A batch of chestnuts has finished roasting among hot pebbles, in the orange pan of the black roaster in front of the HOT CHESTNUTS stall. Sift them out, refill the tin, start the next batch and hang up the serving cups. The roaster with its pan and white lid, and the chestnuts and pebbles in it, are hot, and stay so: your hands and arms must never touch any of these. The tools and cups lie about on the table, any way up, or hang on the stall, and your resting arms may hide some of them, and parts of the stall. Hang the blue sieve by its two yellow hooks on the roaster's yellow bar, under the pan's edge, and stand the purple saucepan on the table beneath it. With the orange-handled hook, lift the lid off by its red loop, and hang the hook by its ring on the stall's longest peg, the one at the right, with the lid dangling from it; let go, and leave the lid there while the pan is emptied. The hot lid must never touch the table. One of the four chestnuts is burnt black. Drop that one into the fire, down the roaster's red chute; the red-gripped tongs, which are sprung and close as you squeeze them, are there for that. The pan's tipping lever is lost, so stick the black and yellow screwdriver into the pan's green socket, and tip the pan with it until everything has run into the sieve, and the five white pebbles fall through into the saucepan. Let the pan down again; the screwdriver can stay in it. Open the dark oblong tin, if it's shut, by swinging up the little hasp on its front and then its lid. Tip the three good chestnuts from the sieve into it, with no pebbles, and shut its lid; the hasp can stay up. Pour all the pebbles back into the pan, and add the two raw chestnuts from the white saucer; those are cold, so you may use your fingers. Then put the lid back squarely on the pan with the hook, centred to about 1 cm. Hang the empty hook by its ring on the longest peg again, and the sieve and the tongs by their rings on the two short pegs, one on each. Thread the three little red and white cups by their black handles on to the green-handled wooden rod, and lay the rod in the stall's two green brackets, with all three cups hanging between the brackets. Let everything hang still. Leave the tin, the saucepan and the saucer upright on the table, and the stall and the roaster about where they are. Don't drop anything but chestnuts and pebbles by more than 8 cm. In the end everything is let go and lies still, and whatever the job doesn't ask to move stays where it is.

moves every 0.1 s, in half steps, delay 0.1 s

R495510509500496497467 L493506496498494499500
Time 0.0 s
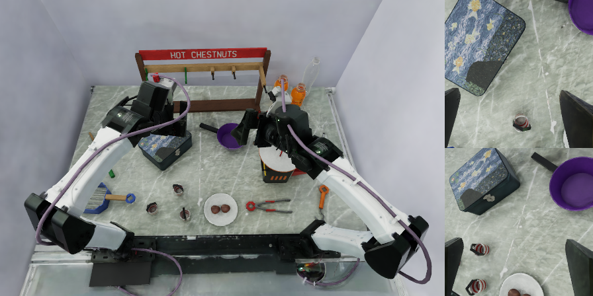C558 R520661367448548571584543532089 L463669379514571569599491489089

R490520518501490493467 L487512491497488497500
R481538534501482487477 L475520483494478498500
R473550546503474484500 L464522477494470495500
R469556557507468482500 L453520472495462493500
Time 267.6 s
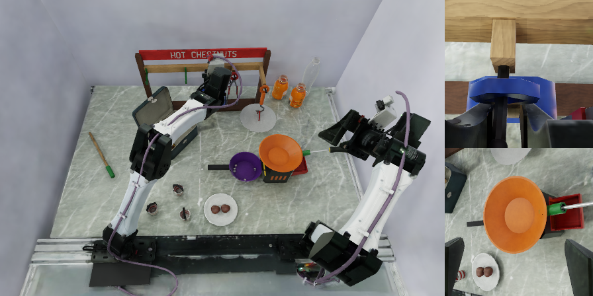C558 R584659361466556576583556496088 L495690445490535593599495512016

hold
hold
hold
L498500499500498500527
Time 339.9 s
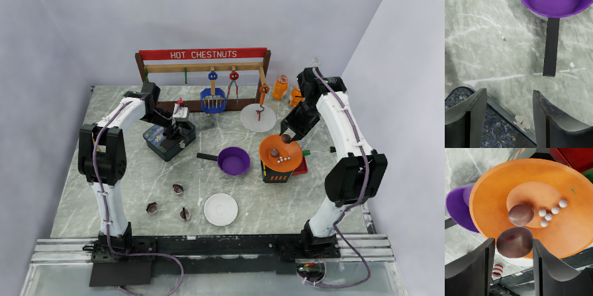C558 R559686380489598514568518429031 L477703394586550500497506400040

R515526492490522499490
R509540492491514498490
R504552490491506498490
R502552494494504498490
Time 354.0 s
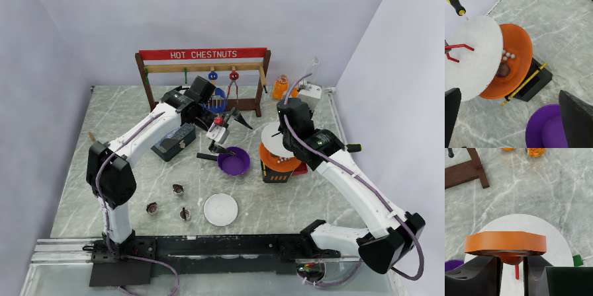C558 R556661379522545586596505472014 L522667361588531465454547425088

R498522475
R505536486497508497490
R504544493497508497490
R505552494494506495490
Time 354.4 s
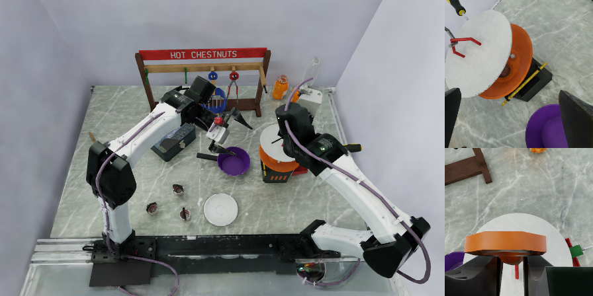C558 R555660376521545587596507473014 L522667361588531465454547425088

R505546497495506496490
R504540498497506497490
R503536500
R503538500
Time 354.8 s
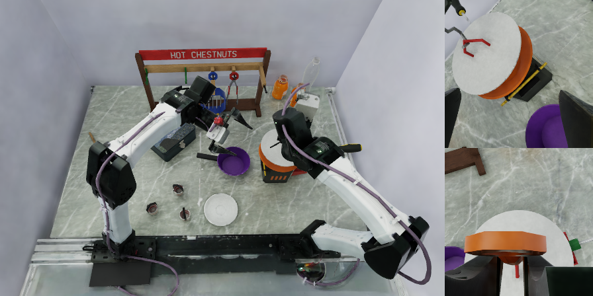C558 R555665375522547585596504473014 L522667361588531465454547425088

R503538500497504497490
R503534500
R502526501
R502522501
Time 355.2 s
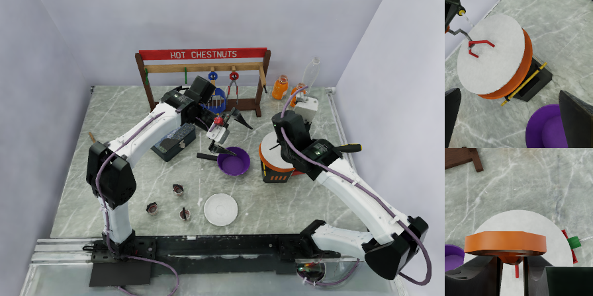C558 R555667374523548585596503472014 L522667361588531465454547425088

R502522501
R502522501
R502522501
R502520501
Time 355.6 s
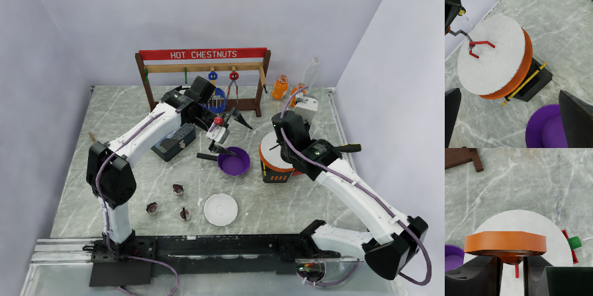C558 R555668374523548585596503472014 L522667361588531465454547425088

R502512501
R500506503
hold
hold
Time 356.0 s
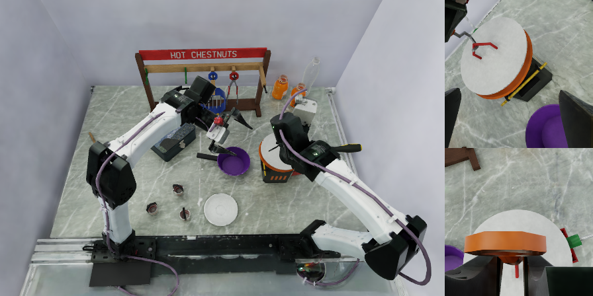C558 R556670374524548584596503471014 L522667361588531465454547425088

R497504500
R498504499
R498504499
hold
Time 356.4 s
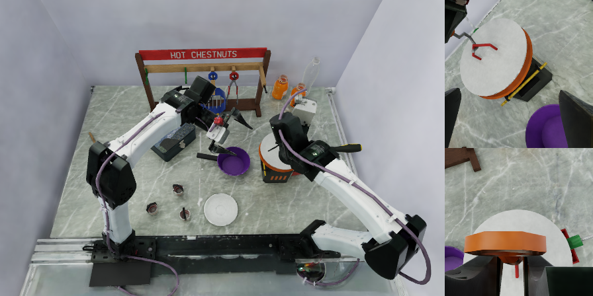C558 R556670375524547585596503471014 L522667361588531465454547425088

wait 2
R500508503500500500490
R500512506502500501490
R499520507
R499522507
R499522507
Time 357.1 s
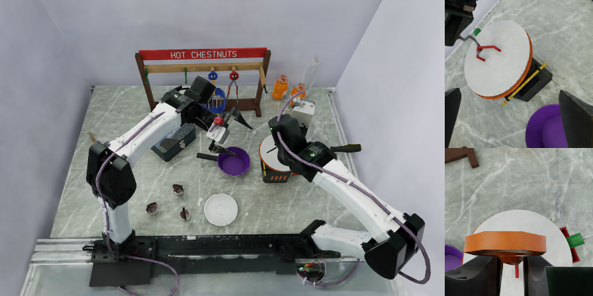C558 R556673375525548584596502471014 L522667361588531465454547425088

R502522504503496503490
R511522499
R519522493500494500490
R529510491
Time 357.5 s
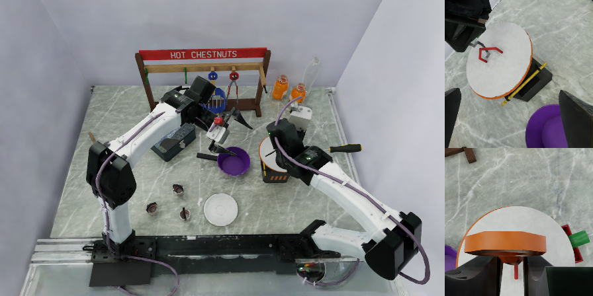C558 R556678375525548584596501470014 L522667361588531465454547425088

R529500491502492501490
R522496493500492503490
R515496495500492503490
R511498496499492502490
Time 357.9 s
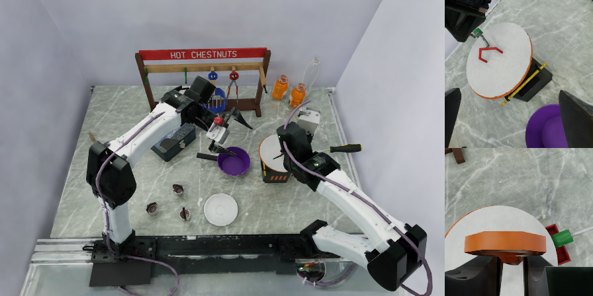C558 R562679373526547584595502469014 L522667361588531465454547425088

R511502496499494502490
R512502495
R512498495500496503490
R510498495
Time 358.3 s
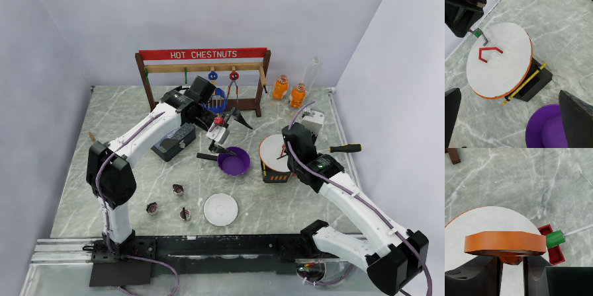C558 R564679372526548584595502469014 L522667361588531465454547425088

R505498497
R500500497500494500490
R497500500500494500490
R496500499499494502490
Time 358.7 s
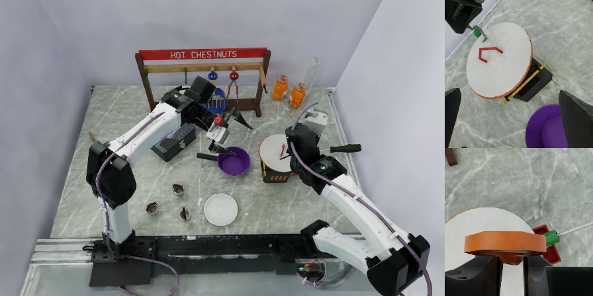C558 R566679372527547584595503468014 L522667361588531465454547425088

R497498500499494502490
R497498500499494502490
R497498500500494500490
hold
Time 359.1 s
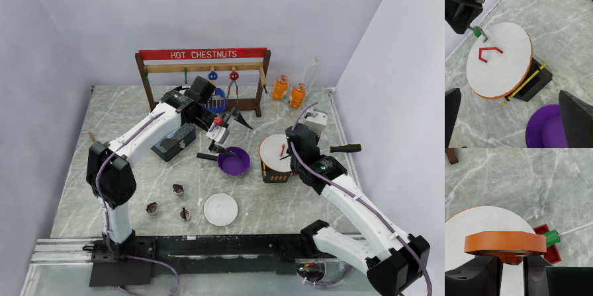C558 R566679372526548584595502469014 L522667361588531465454547425088

hold
hold
hold
hold
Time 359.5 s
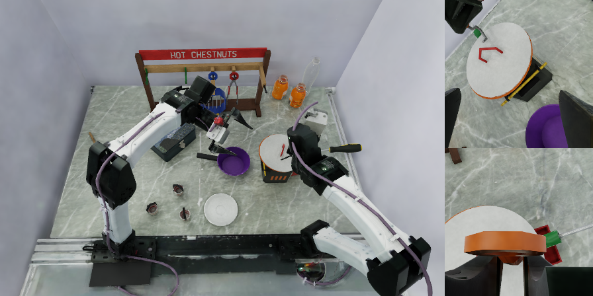C558 R565679372524548585596503471014 L522667361588531465454547425088

hold
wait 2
R508492494496500499490 L495498509497490500462
R517484486493498496490 L491496519496482499462
R516454490496498499490 L474504520490472499473
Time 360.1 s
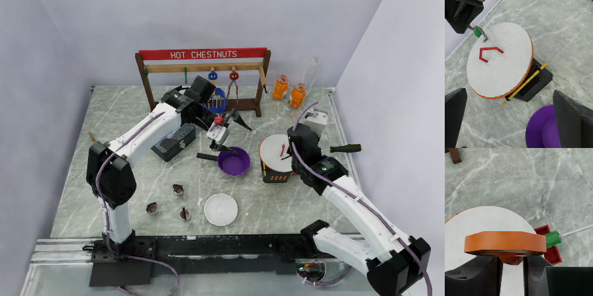C558 R566679372525548584596502471014 L522667362589530466455546423051

R510422498503496503490 L458508514489464501500
R500418503507496504490 L460498513493468499500
R489428522512494505490 L449498516490462499500
R480444538510490504490 L439508518487456499500
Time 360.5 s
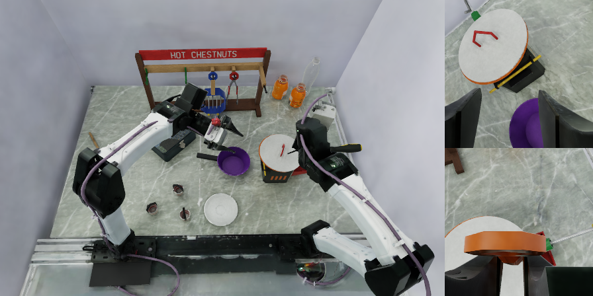C558 R568670372523546586596505471014 L518669362592530475464540416050

R469466563509486502490 L424528514479450503500
R459474581513484503490 L420528515479446503500
R462482568513486503490 L445512518487458502500
R459488568513484503490 L449514519489460501500
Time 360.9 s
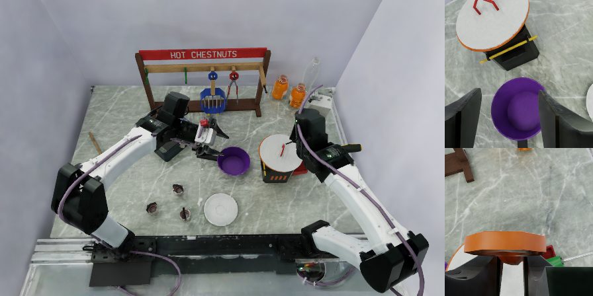C558 R564669380520545587597505476014 L508673362595530491482530406050

R457496571511484502490 L449520519487460502500
R460504571507484501490 L444530515485460502500
R454510574507482501490 L433530513483456504500
R451502574509480502490 L429528515482452503500
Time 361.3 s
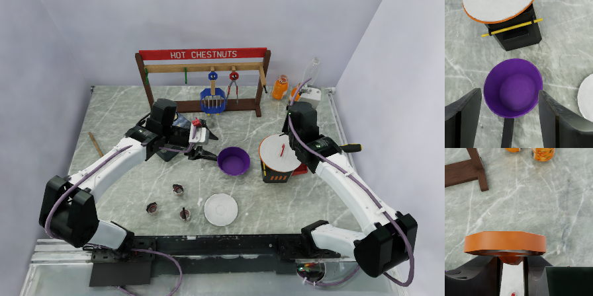C558 R559672389514544589598505482014 L501676363595532505497522403050

R444500576510476504490 L422534514480446504500
R437506578510474504490 L419536514479444503500
R448496563510478504490 L437528514485456502500
R449498559509480502490 L442528515487460502500
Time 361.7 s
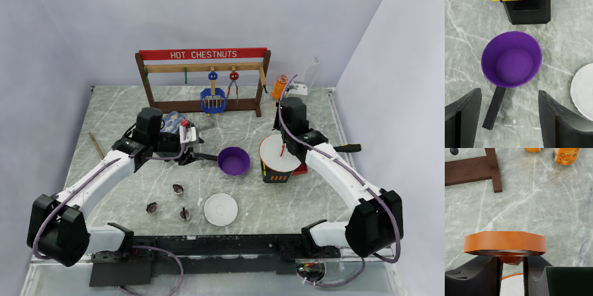C558 R553679398506546589600503491014 L490680363591535522519513403050

R449504559506480502490 L444528515487460502500
R447510560504480501490 L441534513486460504500
R449518562503480503490 L431536512483454504500
R452518559503482503490 L424536511480450504500
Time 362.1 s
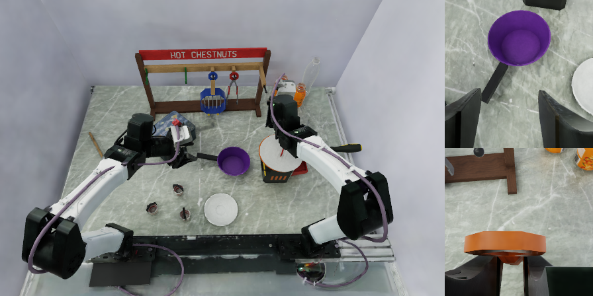C558 R547686404500548588600502499014 L483683364586538534535506406050

R460502561507486504490 L414546510478444504500
R469490563509490505490 L410550506475442505500
R479486564509494505490 L408554505473442506500
R485484563509498505490 L410556503471442506500
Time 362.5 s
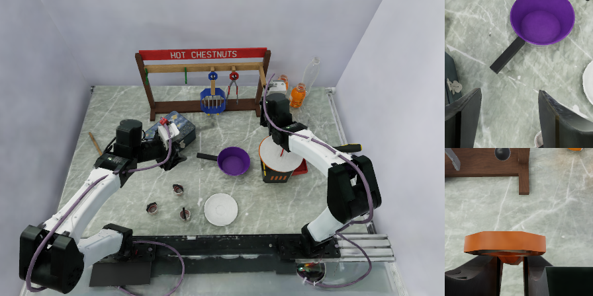C558 R543693411495551586600502505014 L472686366576542550556499417050

R486480549510498504490 L408556502471442506500
R488478532509498502490 L408558502471440506500
R489472519509498502490 L406558501471440506500
R489468519509498505490 L408556499473440506500
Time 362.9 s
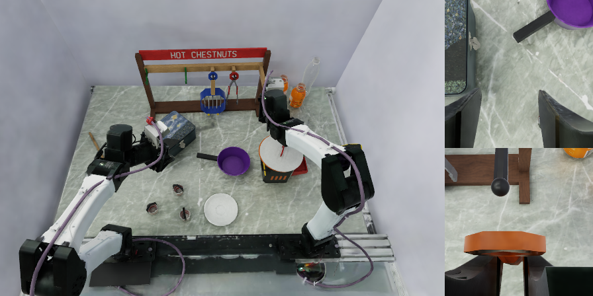C558 R543695415495551586600501505014 L460691367560550562575491434050

R490468518509498505490 L406556498473440506500
R490468518509498505490 L405556497473440506500
R490474515507498504490 L405554497473440506500
R494486510 L405554497473440506500
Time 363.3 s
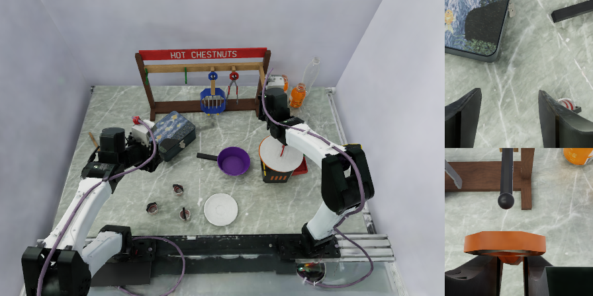C558 R542692417494549587600503505014 L447696367542558569589487457050

R497498503 L406556495473440506500
R500506500 L406556495472440505500
R500506500 L406556495472440505500
R501504498 L405554494472440505500
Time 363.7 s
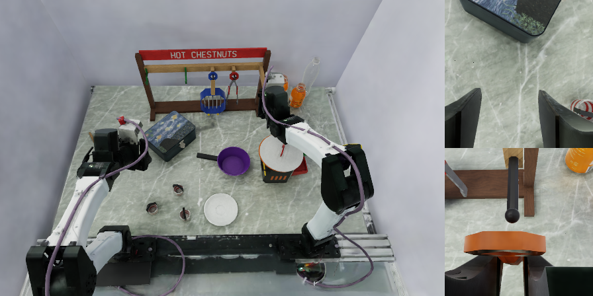C558 R541691418493547588600503506014 L435701368522567571597484484050

L405548497475442507500
L406540498476442509500
L405534499478442507500
L405526502479440509500
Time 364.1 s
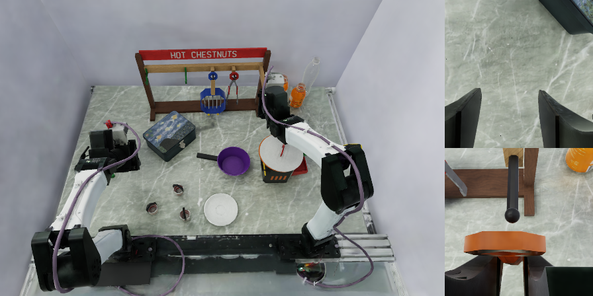C558 R541691418493547588600503506014 L423710366504578563598485512050

L404522504481440510500
L408522502481444510500
L426516499486456509500
L435514499489460509500
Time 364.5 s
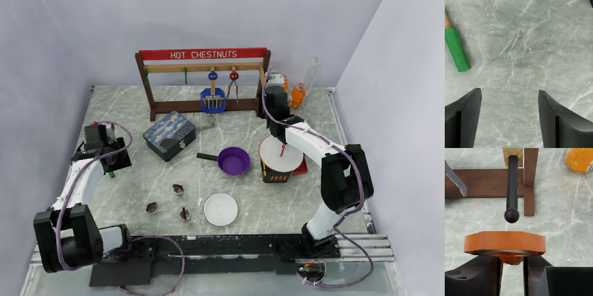C558 R541691418493547588600503506014 L412714367488584553592489537050

L443510498491466508500
L445508500491468508500
L448508499491472508500
L457506497493478508500
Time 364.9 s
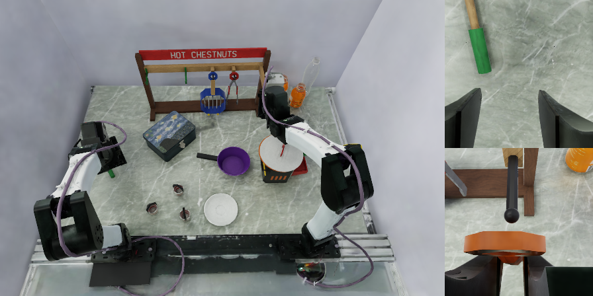C558 R541691418493547588600503506014 L405717367480587545586493551050

L463504497495482509500
L463504497496482507500
L462504498493482508500
L460504500493482508500
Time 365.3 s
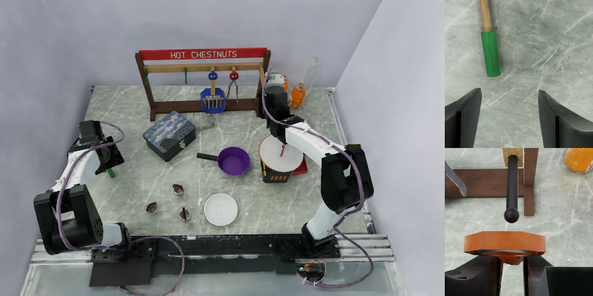C558 R541691418493548588600503506014 L403718366478588542583494555050

L463504500493484508500
L469502496496488507500
L473500495498490506500
L477498496499492507500
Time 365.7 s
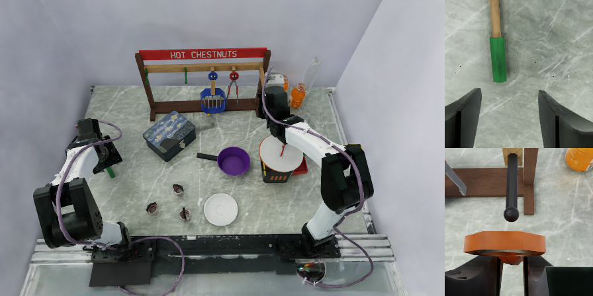C558 R541691418493548588600503506014 L400719367476589539581496559050

L480498496499492507500
L480498496499492507500
L481498497499492507500
L483498496499494507500
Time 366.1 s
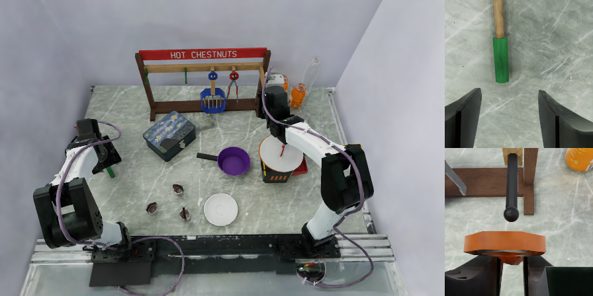C558 R541691418493548588600503506014 L400718367475589539580496560050

L486498498499496504500
L492498501
L496498502
hold
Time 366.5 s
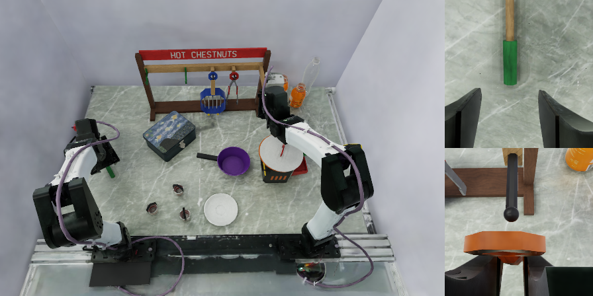C558 R541691418493548588600503506014 L397718366472588538579499562050

hold
hold
R499500504 L495512514506502502494
R499500510 L489524528512502505494
R500500516 L486548525509500502500
